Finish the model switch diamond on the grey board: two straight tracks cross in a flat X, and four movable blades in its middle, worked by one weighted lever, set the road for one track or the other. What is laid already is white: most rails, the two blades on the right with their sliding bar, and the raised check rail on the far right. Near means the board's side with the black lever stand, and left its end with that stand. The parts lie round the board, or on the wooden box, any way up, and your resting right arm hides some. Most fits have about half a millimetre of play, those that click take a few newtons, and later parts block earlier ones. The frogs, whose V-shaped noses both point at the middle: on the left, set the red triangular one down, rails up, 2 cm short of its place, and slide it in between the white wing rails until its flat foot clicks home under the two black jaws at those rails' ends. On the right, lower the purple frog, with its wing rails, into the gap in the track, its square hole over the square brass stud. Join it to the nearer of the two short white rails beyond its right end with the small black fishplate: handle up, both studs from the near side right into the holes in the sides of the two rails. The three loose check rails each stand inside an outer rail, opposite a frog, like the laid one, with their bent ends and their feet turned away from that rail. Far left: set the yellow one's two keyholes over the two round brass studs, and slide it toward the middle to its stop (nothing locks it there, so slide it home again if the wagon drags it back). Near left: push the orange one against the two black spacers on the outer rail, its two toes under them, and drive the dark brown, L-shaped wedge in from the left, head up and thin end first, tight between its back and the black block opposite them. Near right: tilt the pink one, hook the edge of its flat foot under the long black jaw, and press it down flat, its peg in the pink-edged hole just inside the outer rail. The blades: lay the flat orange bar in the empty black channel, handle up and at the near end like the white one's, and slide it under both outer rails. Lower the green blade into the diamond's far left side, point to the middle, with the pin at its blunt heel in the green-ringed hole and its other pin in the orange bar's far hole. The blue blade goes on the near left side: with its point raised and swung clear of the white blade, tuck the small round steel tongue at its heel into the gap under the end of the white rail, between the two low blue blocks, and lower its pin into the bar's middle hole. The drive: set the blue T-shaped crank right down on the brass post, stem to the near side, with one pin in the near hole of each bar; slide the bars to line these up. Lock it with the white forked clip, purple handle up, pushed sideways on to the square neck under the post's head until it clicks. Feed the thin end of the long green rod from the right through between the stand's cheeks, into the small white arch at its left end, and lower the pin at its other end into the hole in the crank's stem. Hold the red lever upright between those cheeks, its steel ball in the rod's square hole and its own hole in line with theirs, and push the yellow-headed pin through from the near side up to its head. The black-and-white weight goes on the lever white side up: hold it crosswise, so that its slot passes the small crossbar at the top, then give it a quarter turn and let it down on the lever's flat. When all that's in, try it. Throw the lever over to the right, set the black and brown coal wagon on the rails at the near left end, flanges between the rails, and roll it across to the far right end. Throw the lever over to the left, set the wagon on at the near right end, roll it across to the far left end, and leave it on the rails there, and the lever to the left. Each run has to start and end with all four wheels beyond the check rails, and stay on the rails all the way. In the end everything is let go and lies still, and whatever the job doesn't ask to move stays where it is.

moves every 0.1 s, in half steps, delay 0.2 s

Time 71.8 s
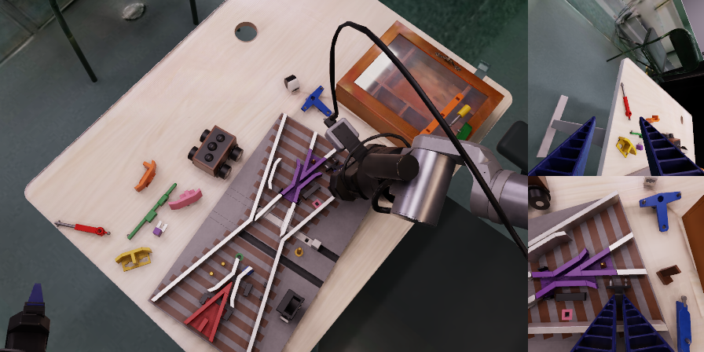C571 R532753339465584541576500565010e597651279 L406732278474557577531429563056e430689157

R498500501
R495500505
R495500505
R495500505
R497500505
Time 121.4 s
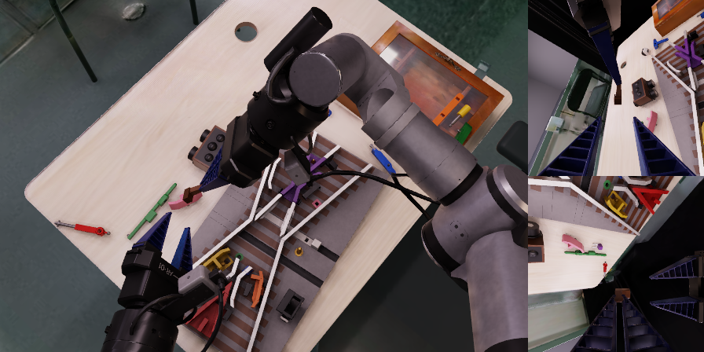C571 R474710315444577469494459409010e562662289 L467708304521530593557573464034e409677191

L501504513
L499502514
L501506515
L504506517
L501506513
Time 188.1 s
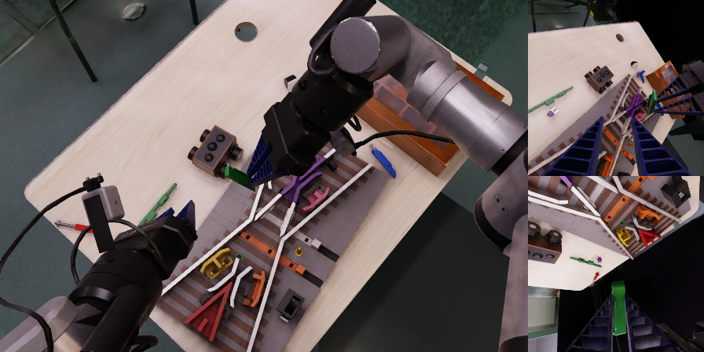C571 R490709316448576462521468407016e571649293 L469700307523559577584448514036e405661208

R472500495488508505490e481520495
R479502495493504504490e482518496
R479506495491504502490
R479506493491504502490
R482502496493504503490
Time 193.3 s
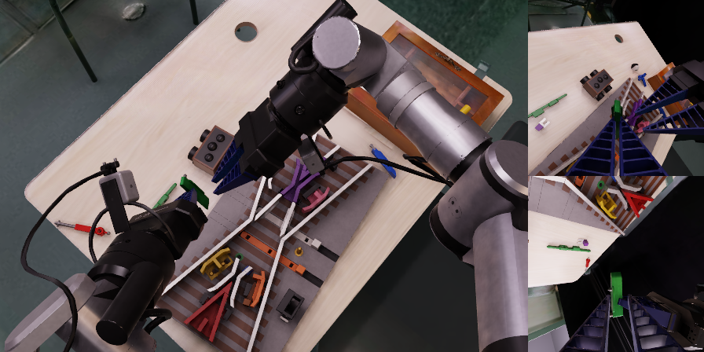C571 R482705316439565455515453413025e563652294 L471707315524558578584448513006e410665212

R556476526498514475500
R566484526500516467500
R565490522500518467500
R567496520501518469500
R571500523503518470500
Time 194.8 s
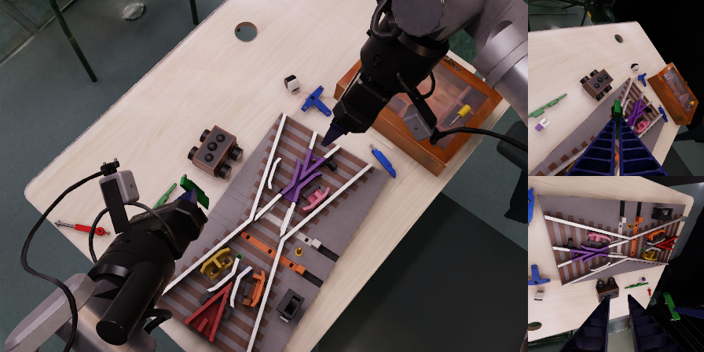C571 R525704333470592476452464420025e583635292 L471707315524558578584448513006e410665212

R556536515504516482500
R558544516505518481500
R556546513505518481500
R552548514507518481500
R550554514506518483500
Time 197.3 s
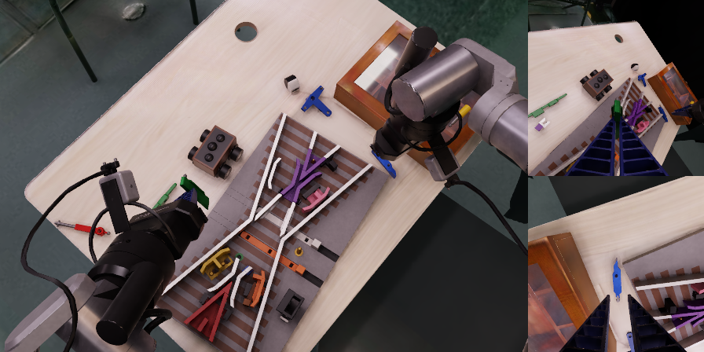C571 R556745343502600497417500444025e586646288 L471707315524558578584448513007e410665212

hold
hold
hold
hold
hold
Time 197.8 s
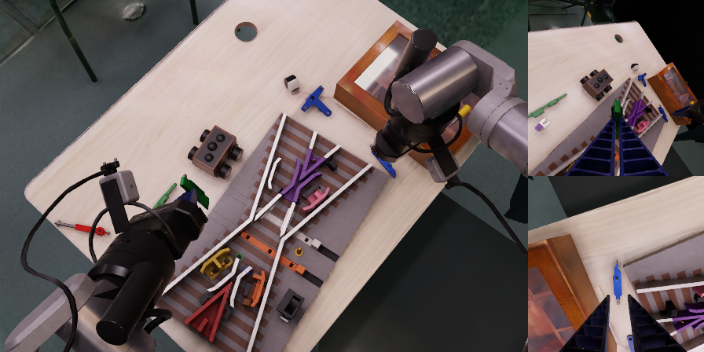C571 R557745342502600497417500444025e586647288 L471707315524558578584448513007e410665212

Le500502500
L500502500499496498494e502502500
L502506499496492493494e503502503
L502510499493490488494e505500505
L504512499489486485494e506500508
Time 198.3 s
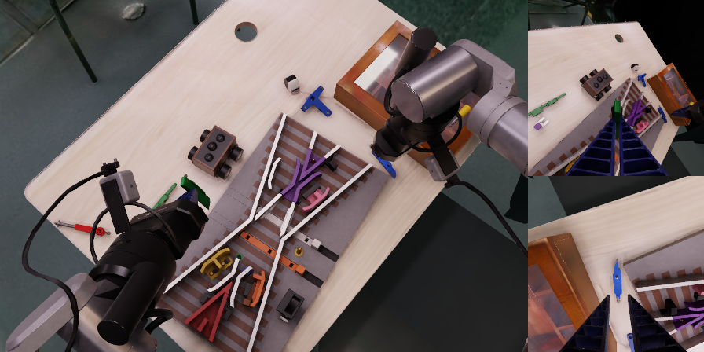C571 R557745343502600497417500444025e586648288 L472708315524558578583446515007e410665212

L506514501488484483494e508500510
L508516500486482480494e509500513
L506520499485478478494e509500513
L508520500483476475494e511500515
L509522498479474475494e513500515
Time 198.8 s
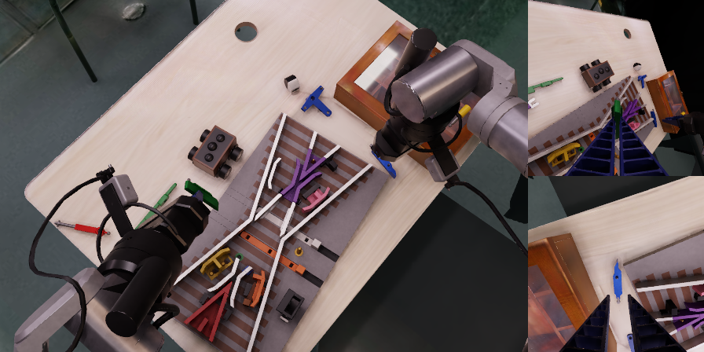C571 R557745343502600497417500444025e586648288 L474711315523563575568435534007e412666214

L509524498479470475494e514500518
L511524498480468473494e514500518
L513524497478468472494e517500516
L511524496476466472494e516500518
L512524495476462472494e516498518
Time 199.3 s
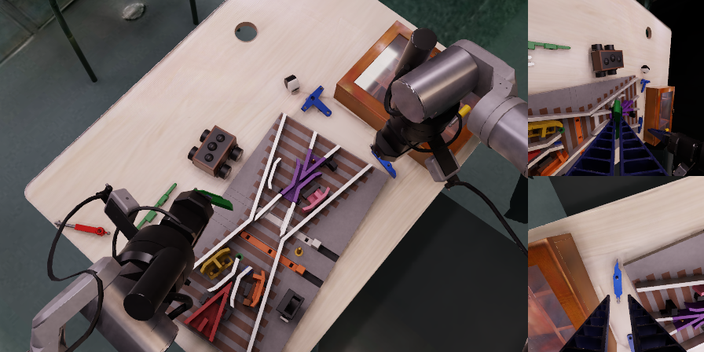C571 R557745343502600497417500444025e586648288 L477717314521571568538430561007e416665218

L512526495476460472494e516498518
L514526493478462472494e517498516
L513526491477460474494e517498516
L513526491475458474494e519498517
L513524491475458476494e521496517
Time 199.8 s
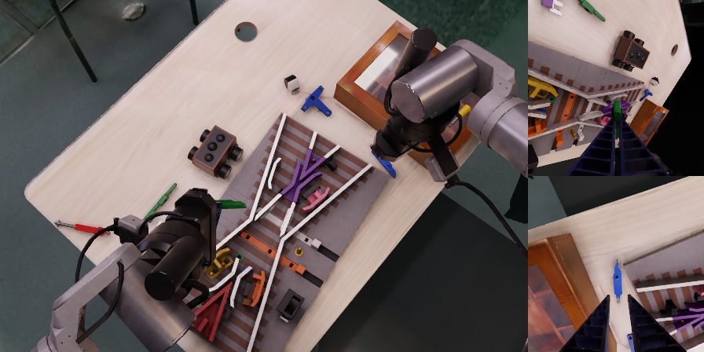C571 R557745343502600497417500444025e586648288 L481723312518579559494441581007e420665223

L511524490476458478494e519496517
L511522488478458478494e519496517
L511522488478458480494e517496514
L509520488480460481494e519496515
L509518488481460483494e518496512
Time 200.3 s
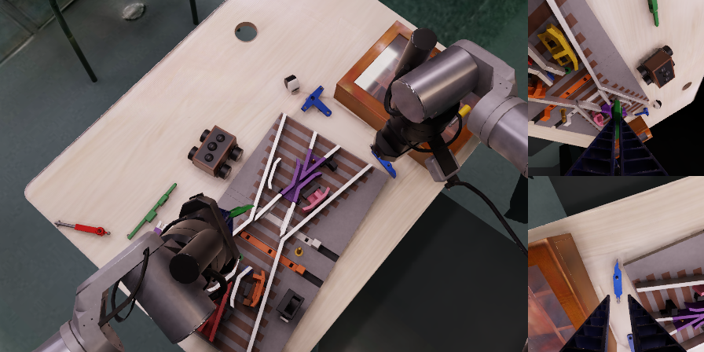C571 R557745343502600497417500444025e586648288 L485728309516587547451465580007e425664227

L507518487481460485494e518496512
L511516488483464486494e518496512
L507516489484466488494e516496512
L505514489484466490494e516496510
L505512489486470490494e514496510
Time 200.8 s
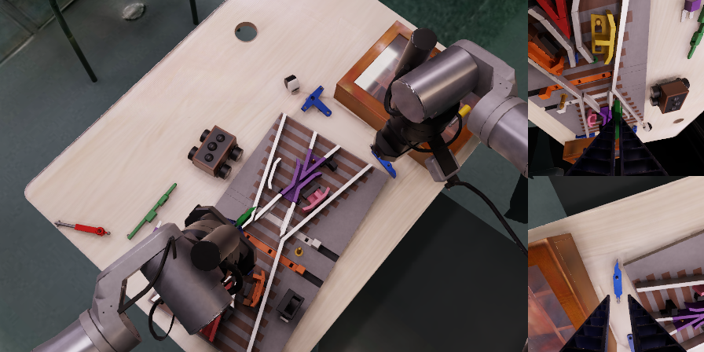C571 R557745343502600497417500444025e586648288 L488733306515591538423486562006e429663230

L504510491489474493494e511498507
L502510490489476493494e511498507
L504508493491480494494e509498506
L499506496493484496494e507498504
L501504496496488499494e507498504
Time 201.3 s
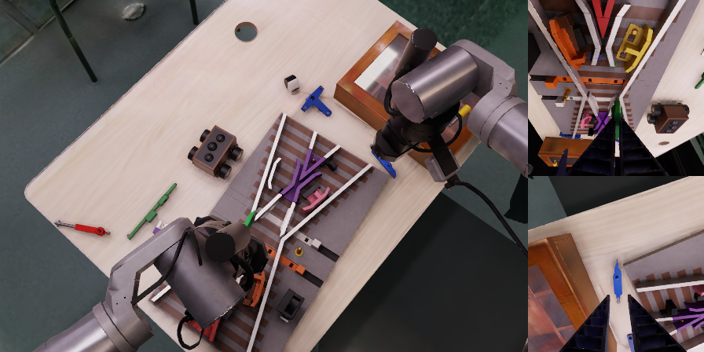C571 R557745343502600497417500444025e586648288 L489735303514594532410498543007e432663232

L499504498498492500494e503498503
Le502500500
hold
hold
hold
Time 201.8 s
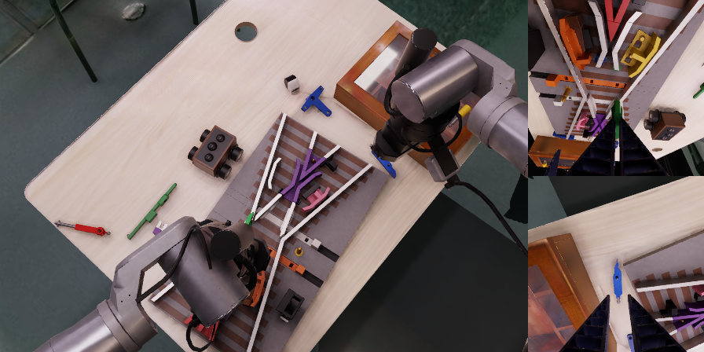C571 R557745343502600497417500444025e586648288 L489735303513594531408500539007e433663232

hold
L498518500
L500534500
L500528498
L500524498
L500524502
L499528498
L498522500e503496505
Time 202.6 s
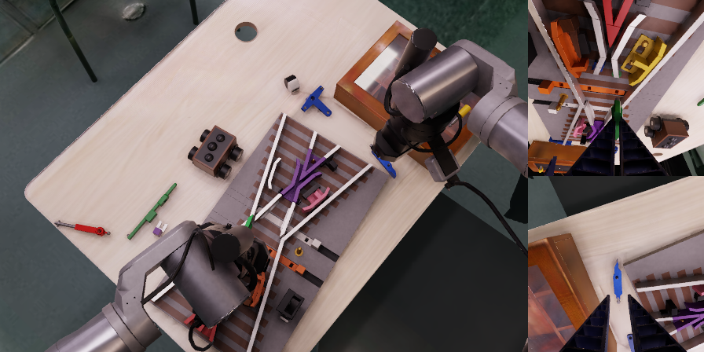C571 R557745343502600497417500444025e586648288 L489742303513594531408500538007e434665232

L500518498e503492507
L498514501
L496514501
L500514500
L502512499
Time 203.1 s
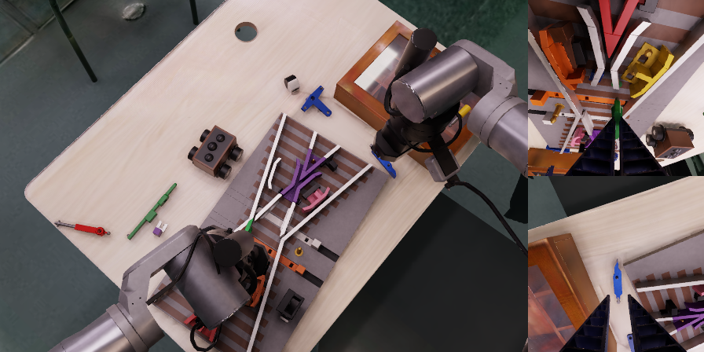C571 R557745343502600497417500444025e586648288 L489746303513594531407500538007e435665232

L500508500
hold
hold
hold
hold
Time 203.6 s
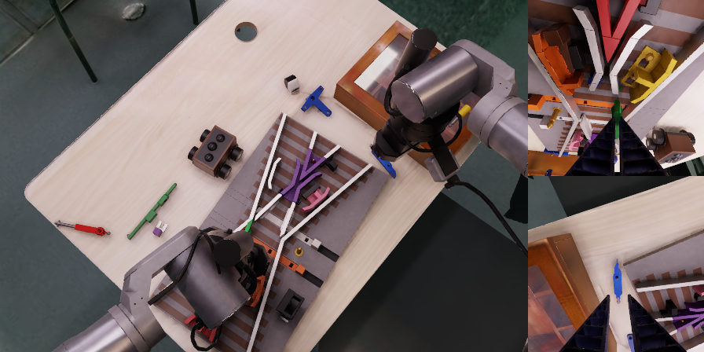C571 R557745343502600497417500444025e586648288 L489748303513594531408500538007e436666232

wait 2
L500506500500500500508
L500510500
L500512498
L500512498
L500514500498500501500
L498514500e506494508
L500510500
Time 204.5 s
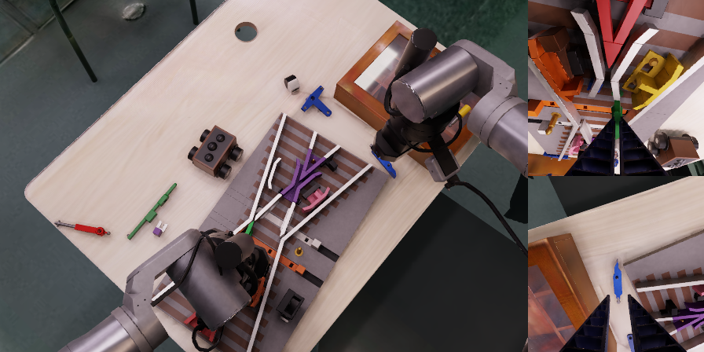C571 R557745343502600497417500444025e586648288 L489751302512595530408500538007e437666232

L498506501
L498506501
L500506500
L500506500
L498506500
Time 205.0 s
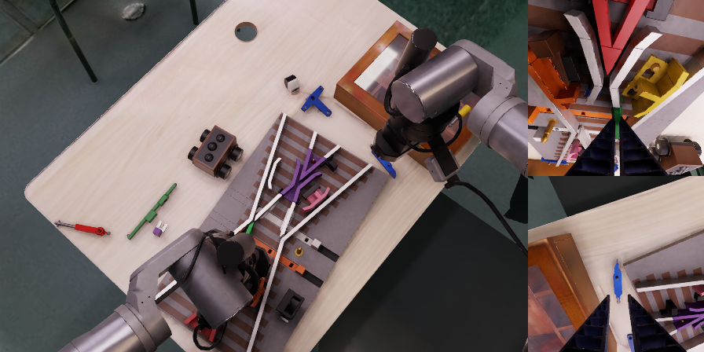C571 R557745343502600497417500444025e586648288 L489753303512595530408500538007e438666232

L498506500
L498506500
L498506500e499490506
L499506498e499490506
L500500500
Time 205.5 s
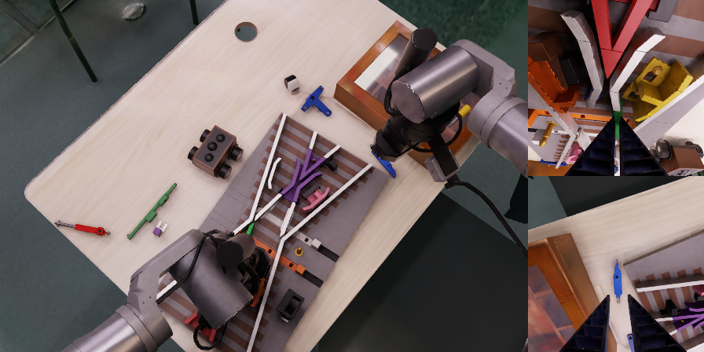C571 R557745343502600497417500444025e586648288 L490754303512595530408500538007e438666232

hold
hold
hold
R500508500
R500516500503498497500
R502520500
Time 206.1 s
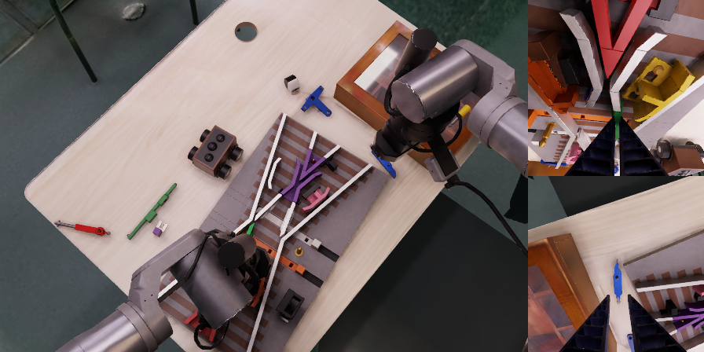C571 R557746343502600497417500444025e586648288 L490754303512595530408500538007e438665233

R500520498503498497500
R502514499
R500514498503498497500
R500518500
R499520496501498496500
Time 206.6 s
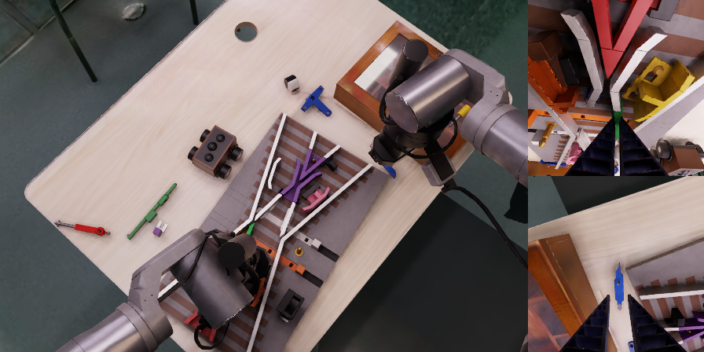C571 R557749343505600500418504443025e585650288 L490754303512595530408500538007e438665233

R502518499
R500516500502500499500
R501514502
R502514499
R502512499
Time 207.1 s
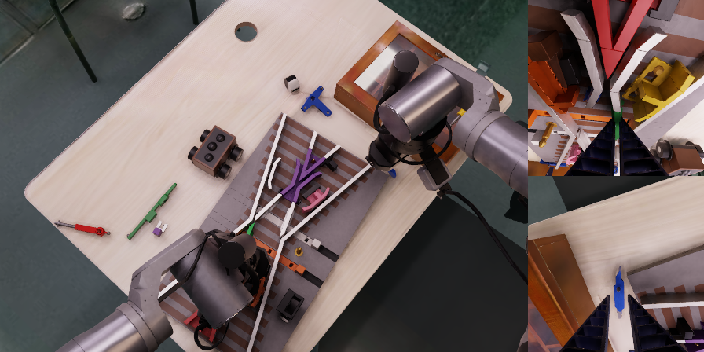C571 R557754343507600501418506443025e584652288 L490754303512595530408500538007e438665233

R502508500
R502504500
R500502500500500498474
R500502500500500498474
R498500500500498500487
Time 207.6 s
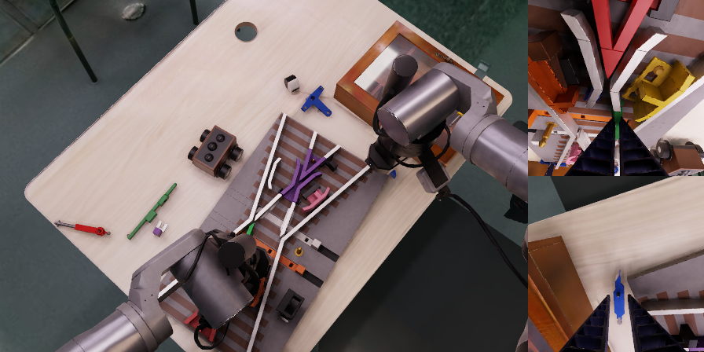C571 R558756343508600501418507443013e583653288 L490754303512595530408500538007e438665233

R498500500500498500487
R498500500500500500487
hold
hold
hold
